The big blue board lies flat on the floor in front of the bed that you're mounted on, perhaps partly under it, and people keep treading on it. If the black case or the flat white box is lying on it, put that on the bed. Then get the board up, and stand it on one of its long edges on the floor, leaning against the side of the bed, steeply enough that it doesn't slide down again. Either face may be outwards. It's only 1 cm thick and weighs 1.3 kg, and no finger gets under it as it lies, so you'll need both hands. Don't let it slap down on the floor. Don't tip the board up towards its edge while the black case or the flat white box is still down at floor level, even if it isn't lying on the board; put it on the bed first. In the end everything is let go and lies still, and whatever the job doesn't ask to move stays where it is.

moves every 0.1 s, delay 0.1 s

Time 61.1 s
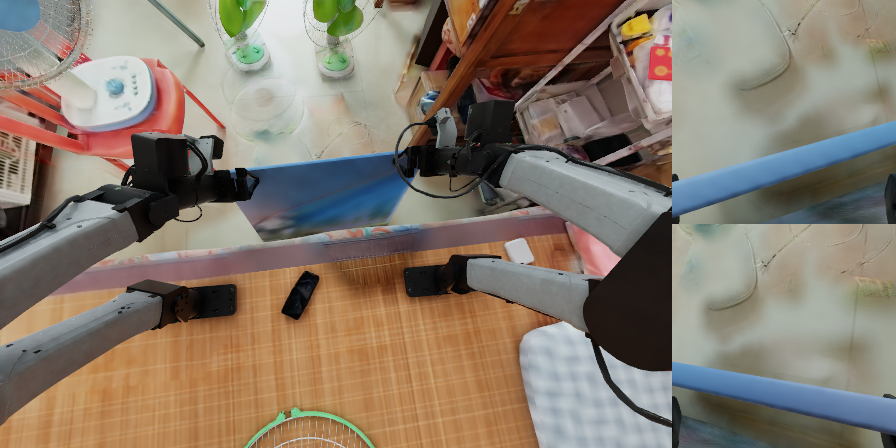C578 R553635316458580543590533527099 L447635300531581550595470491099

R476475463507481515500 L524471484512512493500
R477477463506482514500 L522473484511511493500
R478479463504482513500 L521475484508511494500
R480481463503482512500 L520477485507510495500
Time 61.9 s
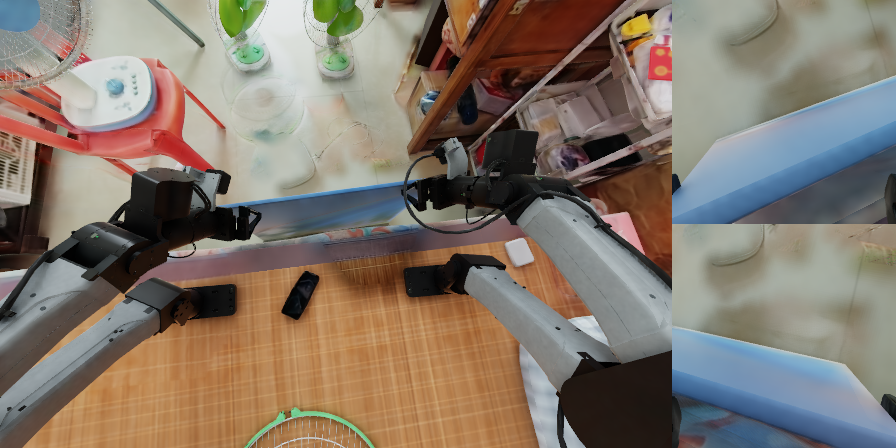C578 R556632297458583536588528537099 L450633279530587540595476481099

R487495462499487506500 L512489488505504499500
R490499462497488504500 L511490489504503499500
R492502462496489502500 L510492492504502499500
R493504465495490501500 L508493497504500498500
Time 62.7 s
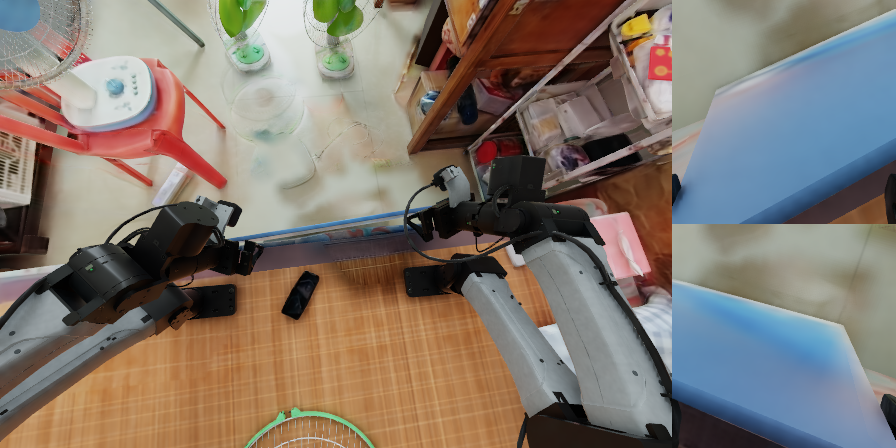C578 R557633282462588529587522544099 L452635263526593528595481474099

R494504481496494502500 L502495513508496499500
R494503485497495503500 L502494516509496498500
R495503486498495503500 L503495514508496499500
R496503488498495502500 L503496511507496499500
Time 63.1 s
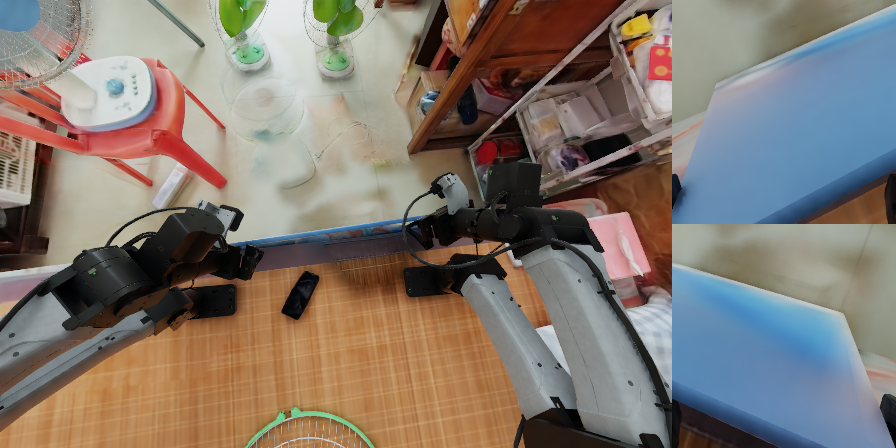C578 R558634278464590526586522545099 L452635261523593527595484474099

R496503488498496502500 L503497510506496499500
R496502490498496502500 L503496511505496497500
R496502492499497502500 L503495511505496496500
R496502493499497503500 L503495511505496496500
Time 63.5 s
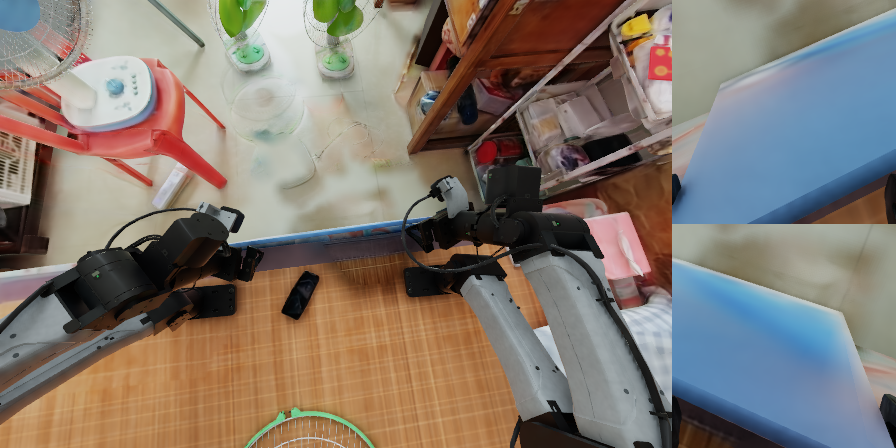C578 R558634277464590526586521547099 L452636261522593528595486474099

R497502493498497503500 L503496511504496496500
R497501494498498503500 L503496511504497496500
R496501494498498503500 L503496511504497496500
R496501494498498503500 L503496511504497497500
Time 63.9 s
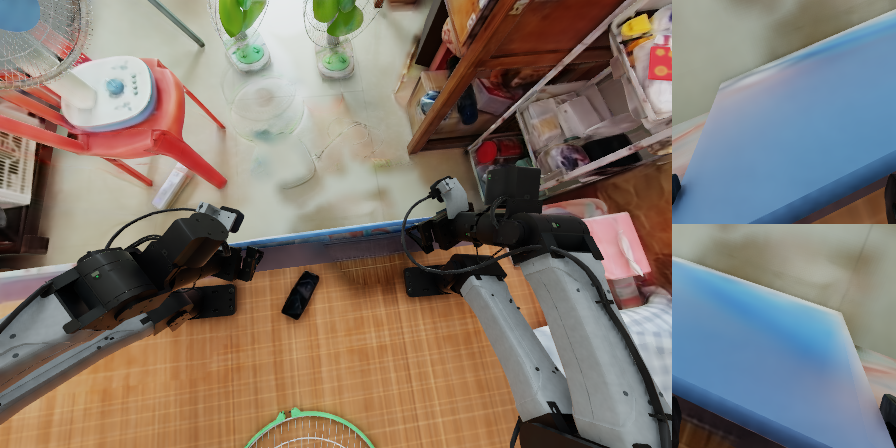C578 R557634277465590526586520547099 L452635261522593529596485475099

R497501495498498503500 L504496510504498497500
R497501496499498503500 L504497510505499498500
R497501496498499503500 L504496509505499498500
R496501496498499503500 L504497509505500498500
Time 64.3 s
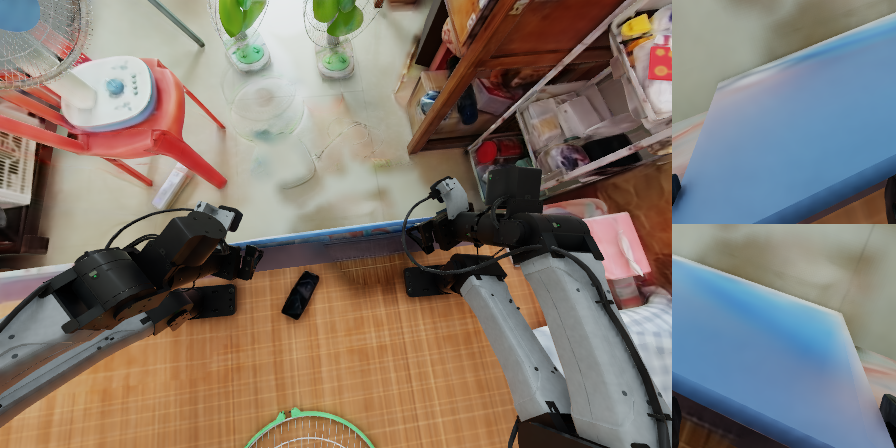C578 R558634277464590526585520548099 L452635261523593529596484476099

R496501496498499503500 L503497509505499499500
R497501496498499503500 L503497508504500499500
R497501496498499503500 L503496508504500499500
R497501496 L504496507504500499500
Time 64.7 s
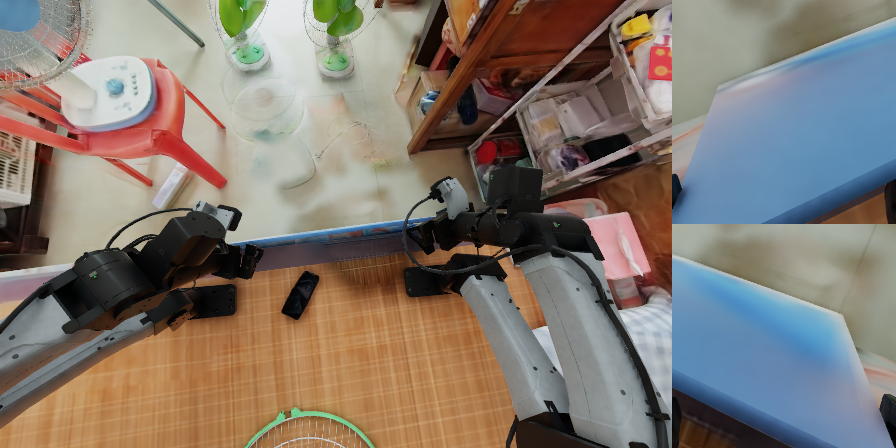C578 R558634277463589526585521549099 L452635262523593530596484477099

R497502496 L504496507504500499500
R497502496 L504496506504501499500
R497502496 L504496505503501499500
R497502496497500502500 L504496505503501499500
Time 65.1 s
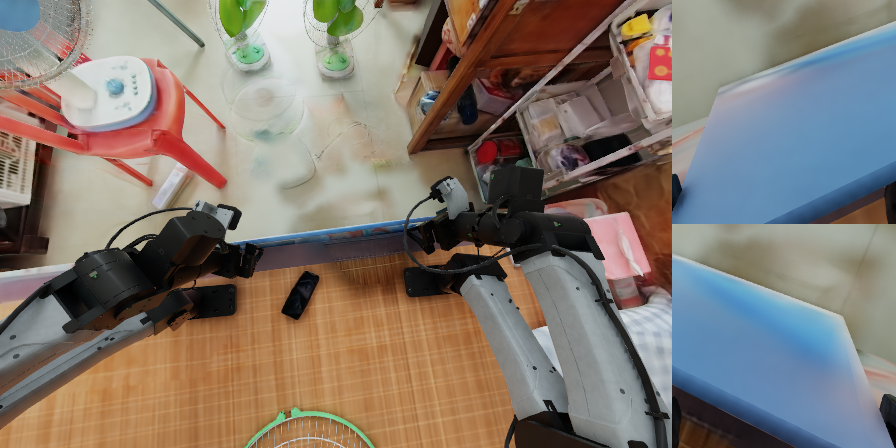C578 R558634277463589526584521549099 L452635262523592531596484477099

R497502496497501502500 L504496504
R497502496497501502500 L504496504
R497502495497501502500 L504496504
R497502495497501502500 L503497502
R497502496 L501499498
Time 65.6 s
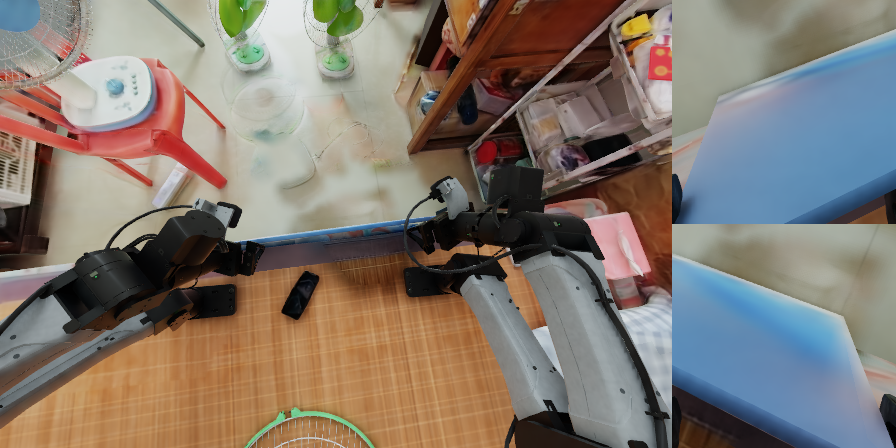C578 R557634277462589526584521550099 L453634264524591534596484477099

R497502496 L499500497
R498502496 L499500497
R498502496 L499500496
R497502496 L499500496
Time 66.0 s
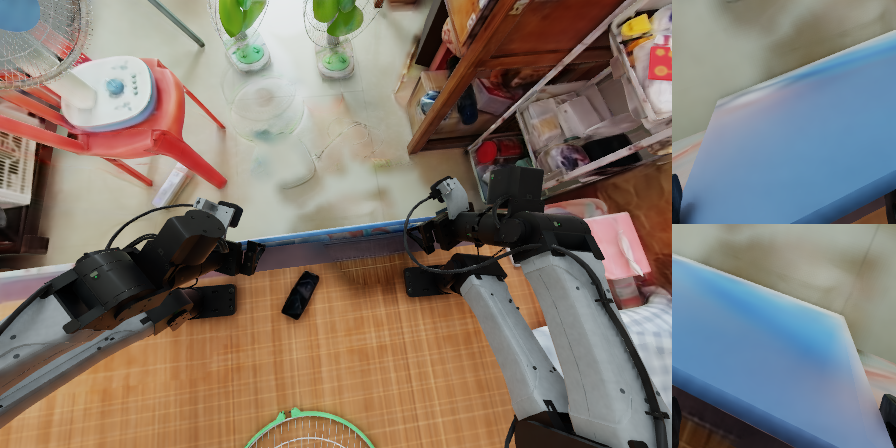C578 R557634277462589526584521549099 L453634264524591535596484476099

R497502496 L498500496
R498502496 L498500496
R498502496 L498500496
R498502496 L498501496
R501501493492500501500 L496501492494499500500
R504501489487500500500 L494500487491499500500
R507500486482500499500 L492500483487500500500
R510500484481500498500 L490500479485499500500
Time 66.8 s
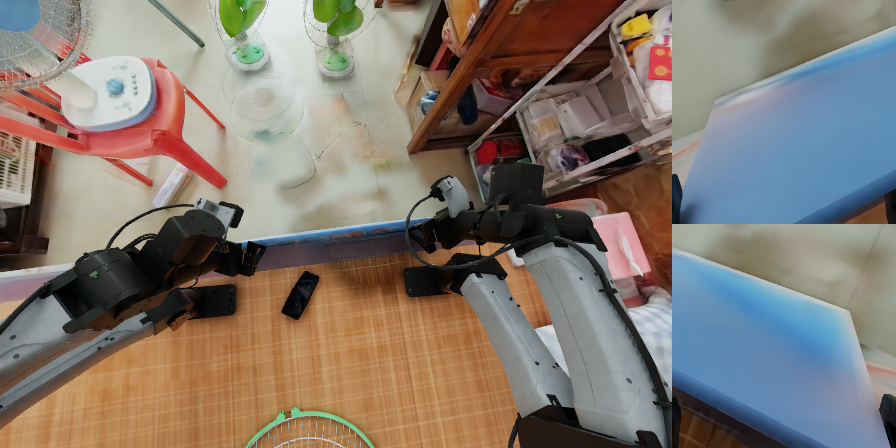C578 R557633276461590519584527548099 L453634264526591533595482474099

R515499484485500497500 L485499477484499501500
R520498485489501496500 L481498475485498502500
R523489485492500494500 L475493473485498503500
R526482485494499491500 L469489471487498506500
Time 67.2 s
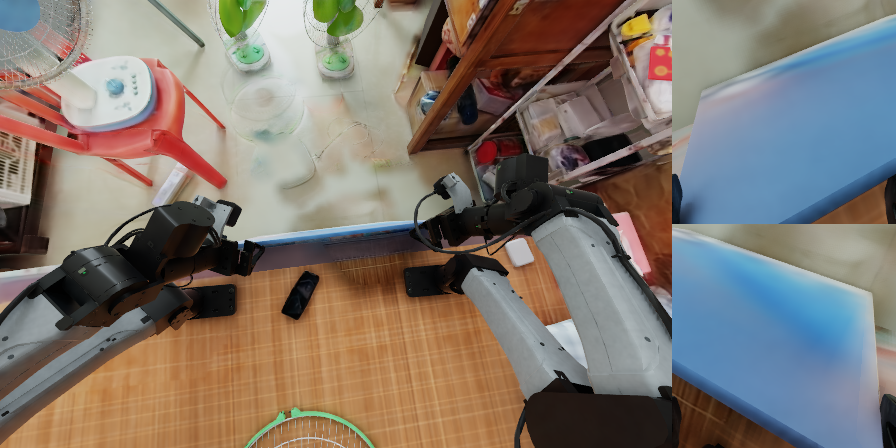C578 R558631274454588511582537544099 L454631264533590529593474474099

R526470486494498489500 L466480468486499510500
R526464486495498487500 L465473463485499513500
R525459484494498486500 L466467461483499514500
R524459481492499487500 L465466460483498515500
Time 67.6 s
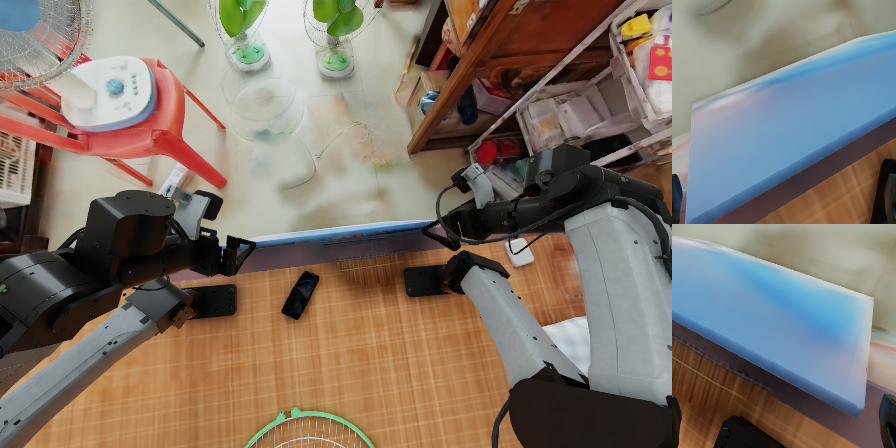C578 R561617275452587513580537547099 L453615264539586533591470472099

R522476480490500487500 L465488461481498516500
R520493480489500487500 L467509463480497517500
R518507481489500487500 L468523464480497517500
R520509485491500486500 L470523467482497516500
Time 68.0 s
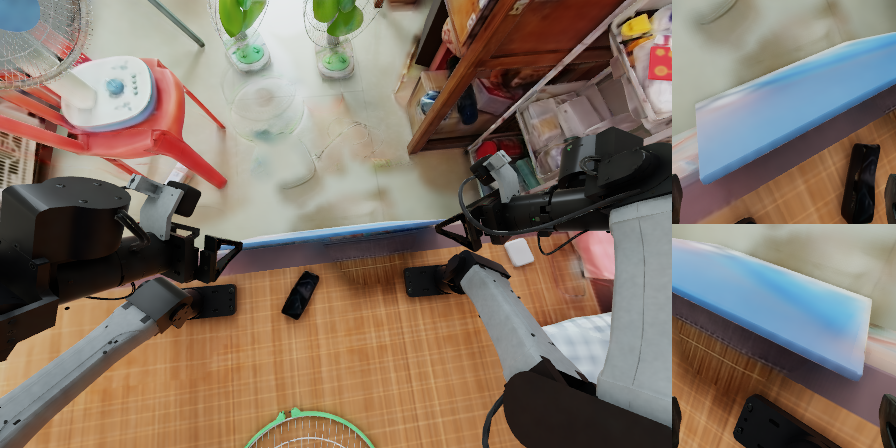C578 R561609273452587512580538547099 L452606262538587532591470472099

R522509489492500486500 L471521471484497515500
R522509490493500485500 L472520472484496514500
R522509491493500485500 L474518473485497513500
R521509492494500486500 L477516476487498512500
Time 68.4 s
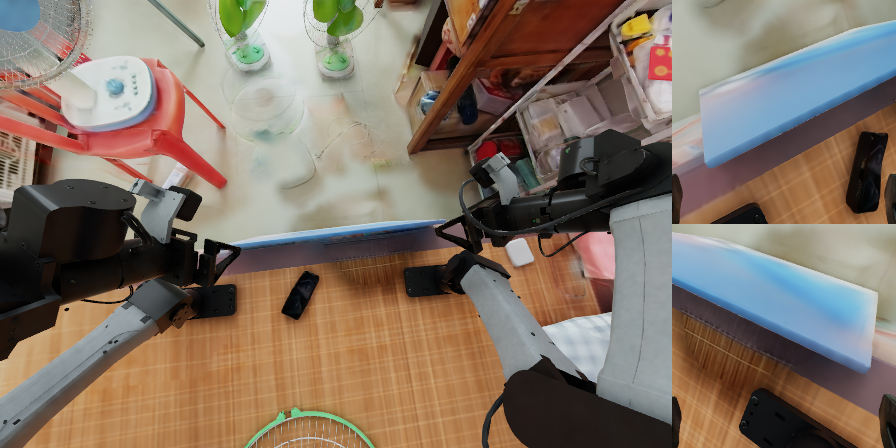C578 R561609272453587510580538546099 L449608260534590528593472474099

R519508492495500487500 L480514478489498510500
R516507493495500489500 L484511480490499508500
R513506494496500491500 L488509483492500506500
R510504495497500493500 L491507486493500504500
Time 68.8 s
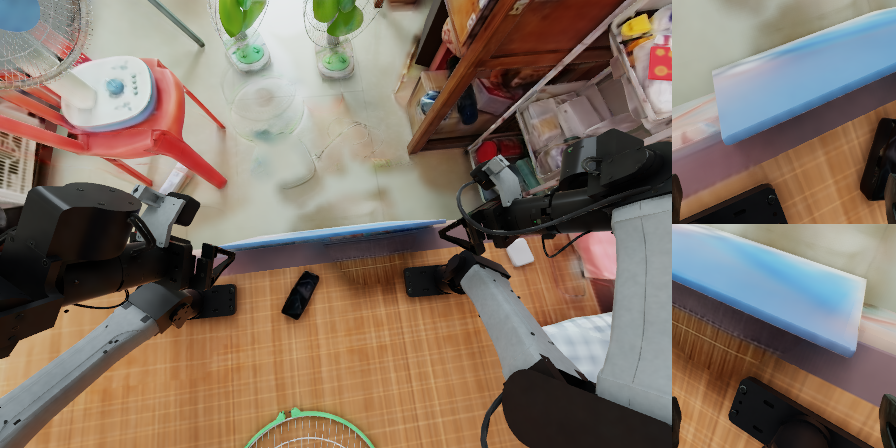C578 R564610271459591508583534545099 L446610257529593523595477477099

R507503497498500495500 L494505490495500503500
R505502498499500497500 L496504493497500502500
R502501499 L498502496
L500501499
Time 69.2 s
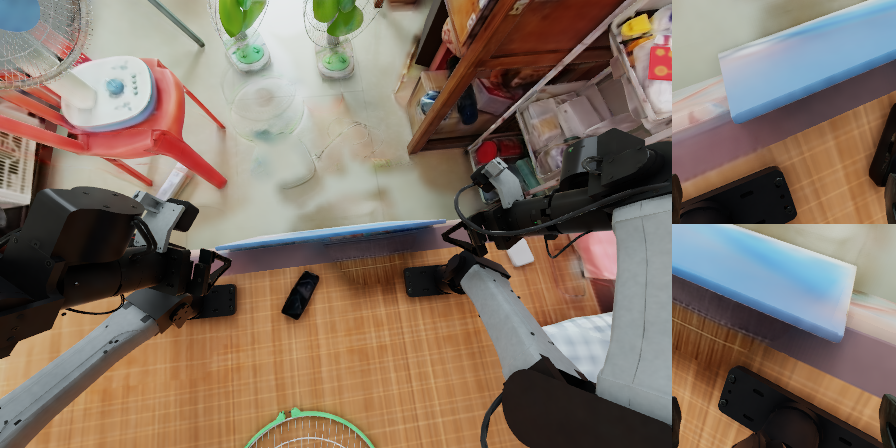C578 R566611270462593506584531544099 L444611254526595519595478478099

hold
hold
hold
hold
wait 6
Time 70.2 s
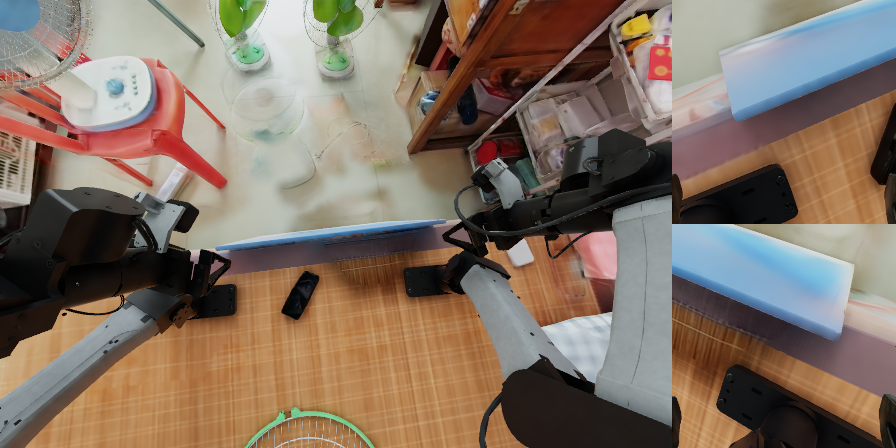C578 R566611270463593506584531544099 L444611254526595519595479478099

hold
hold
hold
hold
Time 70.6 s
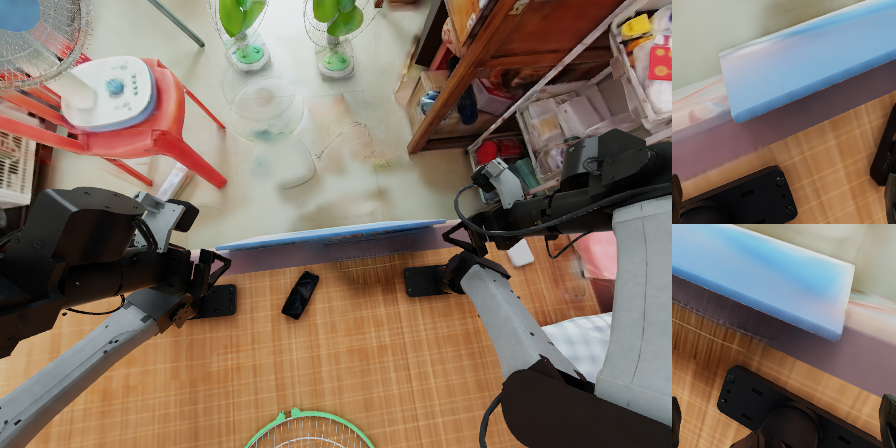C578 R566611270463593506584531544099 L444611254526595520595478478099

done
